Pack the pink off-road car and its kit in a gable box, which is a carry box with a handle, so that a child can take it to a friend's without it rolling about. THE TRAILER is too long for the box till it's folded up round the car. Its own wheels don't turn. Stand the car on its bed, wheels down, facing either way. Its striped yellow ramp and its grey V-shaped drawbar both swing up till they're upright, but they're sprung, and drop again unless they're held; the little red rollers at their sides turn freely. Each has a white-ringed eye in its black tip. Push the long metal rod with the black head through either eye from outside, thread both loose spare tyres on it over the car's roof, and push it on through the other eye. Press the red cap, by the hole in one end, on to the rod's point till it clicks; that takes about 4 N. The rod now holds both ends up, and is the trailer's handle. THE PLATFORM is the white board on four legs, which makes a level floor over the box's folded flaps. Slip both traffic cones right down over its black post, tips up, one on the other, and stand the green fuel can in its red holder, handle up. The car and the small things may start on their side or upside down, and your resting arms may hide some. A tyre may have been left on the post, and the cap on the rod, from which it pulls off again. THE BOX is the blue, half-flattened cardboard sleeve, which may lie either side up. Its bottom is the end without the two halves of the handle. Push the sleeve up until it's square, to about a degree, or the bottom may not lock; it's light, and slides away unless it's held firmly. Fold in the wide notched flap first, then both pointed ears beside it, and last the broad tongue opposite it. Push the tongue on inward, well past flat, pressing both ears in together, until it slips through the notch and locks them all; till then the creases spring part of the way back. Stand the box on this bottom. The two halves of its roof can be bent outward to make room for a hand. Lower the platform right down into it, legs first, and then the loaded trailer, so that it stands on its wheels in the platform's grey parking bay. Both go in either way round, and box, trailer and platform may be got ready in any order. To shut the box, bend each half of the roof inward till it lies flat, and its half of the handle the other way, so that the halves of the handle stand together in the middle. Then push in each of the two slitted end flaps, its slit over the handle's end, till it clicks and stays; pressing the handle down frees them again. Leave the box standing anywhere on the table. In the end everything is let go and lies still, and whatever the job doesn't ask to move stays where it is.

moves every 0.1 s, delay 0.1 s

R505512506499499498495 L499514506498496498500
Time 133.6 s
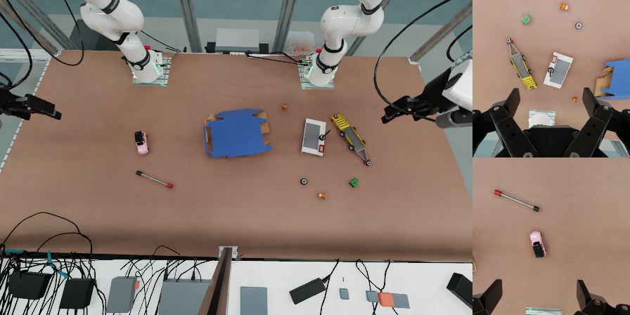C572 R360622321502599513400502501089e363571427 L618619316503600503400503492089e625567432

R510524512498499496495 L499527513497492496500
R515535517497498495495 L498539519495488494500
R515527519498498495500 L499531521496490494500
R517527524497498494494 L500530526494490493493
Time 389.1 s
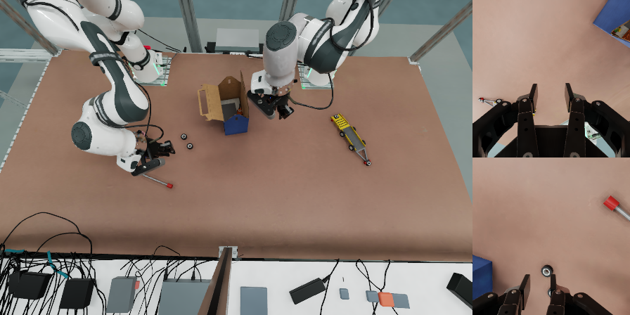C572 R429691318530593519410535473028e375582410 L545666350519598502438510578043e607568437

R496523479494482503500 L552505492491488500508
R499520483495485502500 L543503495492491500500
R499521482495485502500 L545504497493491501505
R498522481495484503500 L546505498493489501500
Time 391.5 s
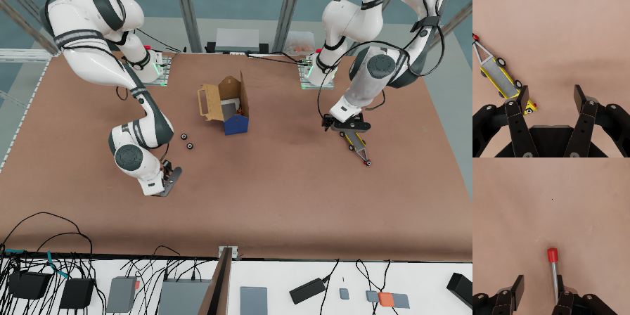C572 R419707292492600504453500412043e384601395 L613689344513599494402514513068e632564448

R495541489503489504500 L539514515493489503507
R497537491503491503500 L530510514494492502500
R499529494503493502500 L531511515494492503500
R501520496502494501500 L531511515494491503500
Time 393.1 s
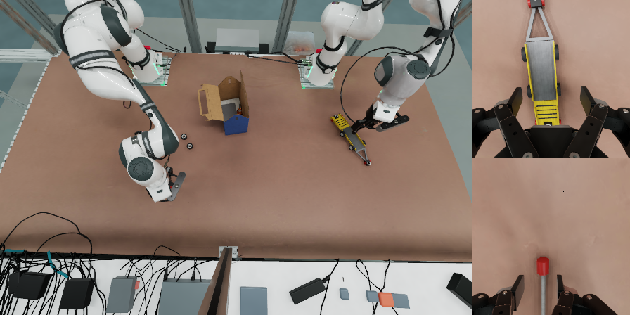C572 R418719288488599505463500407043e386611390 L657707352509599486406504466083e637564447

R499499502 L503521505498498502505
R499499502 L501519505
R499499502 L499517505
R499499502 L498514504499502501500
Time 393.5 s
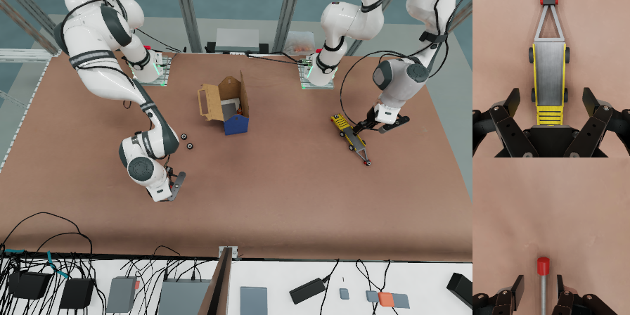C572 R418719288488599505463500407043e386611390 L660712352509599486408502460089e636565441

R499499502 L496512504499502502500
R499499502 L497511504498502502500
R499499502 L497510504498502501500
R499499502 L497509504498503500500
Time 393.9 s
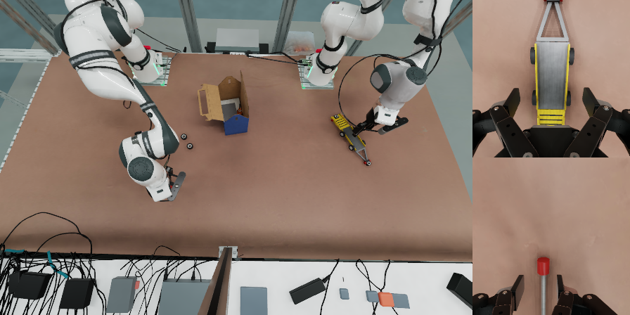C572 R418719288488599505463500407043e386611390 L661715353508599486409501459089e634566437

R499499502 L495507504499503500500
R499499502 L494504504499504500500
R499499502 L493502504499504501500
L493501503498504501500
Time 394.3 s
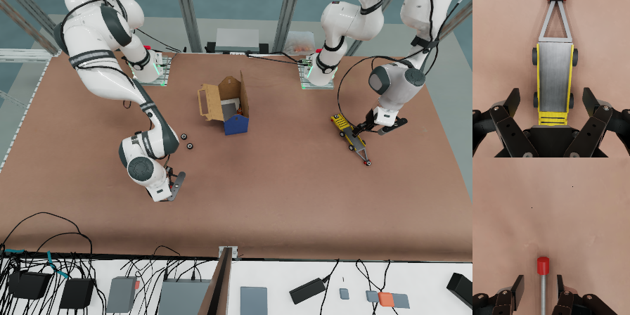C572 R418719288488599505463500407043e386610390 L663717353508599486409502458089e633566435

L493501503498504501500
L493501504499503501500
L494501504
L496500502
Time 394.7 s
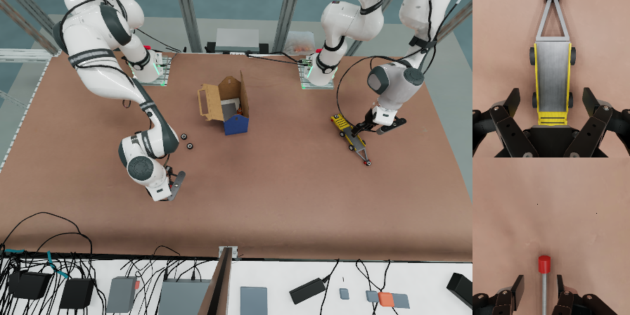C572 R418718289488599506463501407043e386610391 L662717353508599485408501460089e632566435

L498498501
L499498500
L499498500
L499498500
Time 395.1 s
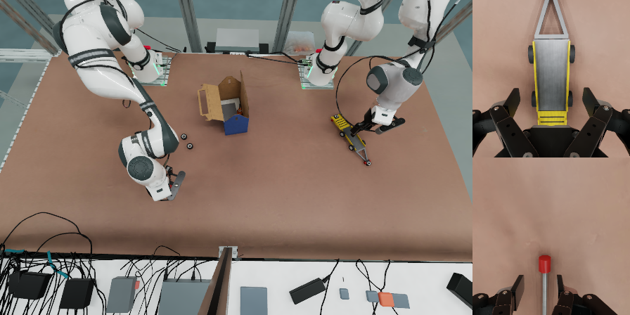C572 R418718289488599506463501407043e386610391 L661717354507599485408501461089e632566435

L498498500
L498498500
L498498500
L498498500
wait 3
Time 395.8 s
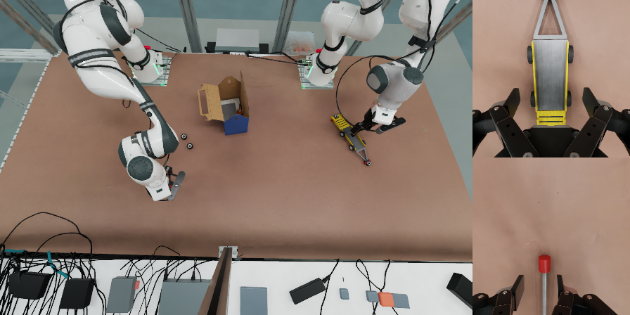C572 R417718289488599506463501407043e386610391 L661717353507598484408500461089e633566435

hold
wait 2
R501513499 L502514500
R500526499500501500500 L502528500
R499536499 L503539500
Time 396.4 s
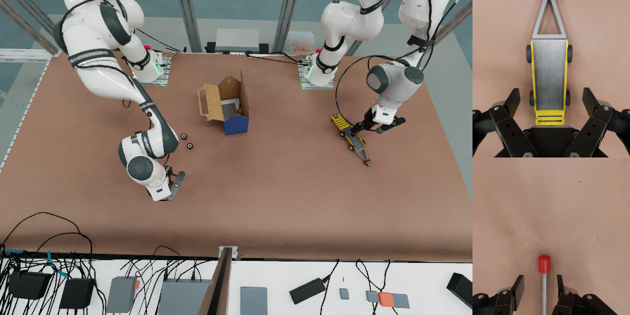C572 R417719289488599506463501407043e386610390 L660717353504598483408497460089e632566434

R498542497 L508550501502501495500
R498539496 L512549501503500494500
R499532495 L512544498504500495500
R500520495 L511531494503500496495
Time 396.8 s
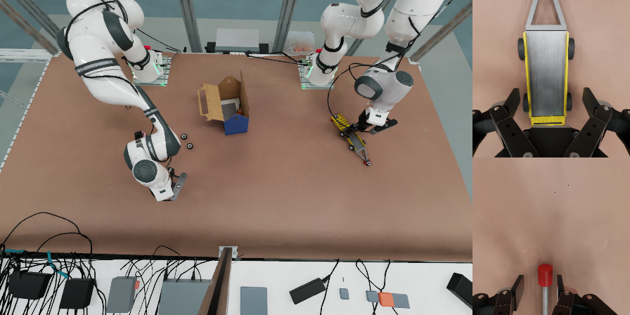C572 R417729290488599507462502407043e386614389 L659726355504598482408497461089e628569425

R501510494 L508520491502500497495
R501504493 L506513492
R500503493 L504510493
R500503493 L503509495
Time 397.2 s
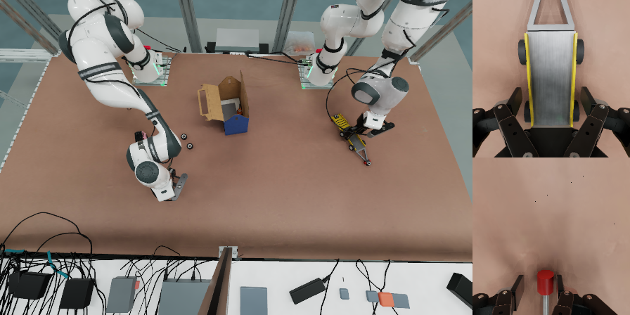C572 R417732290488599507462502407043e386615388 L661730355506598484408499461084e628572419

R500503493 L503510496
R500503493 L503510497
R500504494 L503509497
R500504496 L503506498
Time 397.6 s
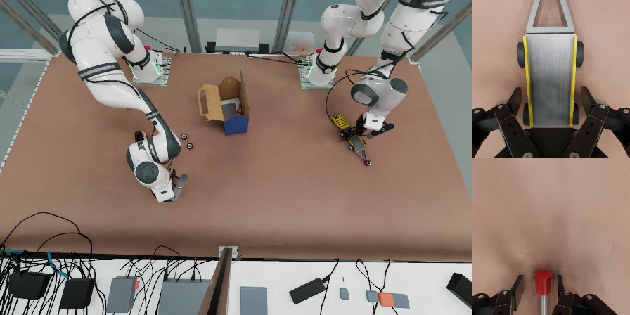C572 R417732289488599506462501408043e386616388 L661731354507598484408500461084e627573417

R500503498 L502503499
R500501500500500501489
R501499501500500501489 L500497500
R501498501500500500489 L499496501
